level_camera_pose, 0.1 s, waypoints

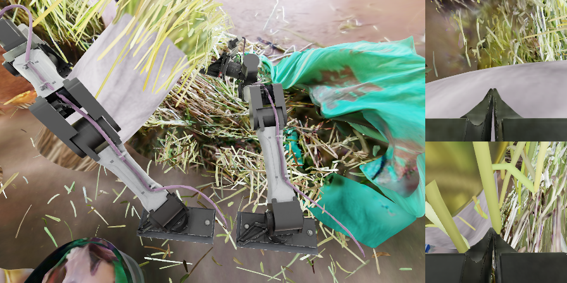R -66 665 654, -94 -12 34, 7 87 49, 0. L -497 539 545, -28 64 71, 77 -29 57, 0. Camera 842, -4 89 45, 100 4 0
R484666413406488534507587549000 L376635386472564571577471557000

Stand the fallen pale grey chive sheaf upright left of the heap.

R484666413407488534507587549000 L380641383477571567575469558000
